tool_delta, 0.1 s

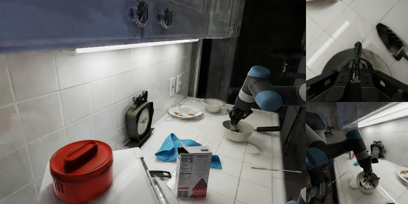R 417 422 891, -7 94 35, 98 0 19, 9. Camera 500, 1 34 94, 100 -2 0

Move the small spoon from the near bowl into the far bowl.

R531503430500501500491
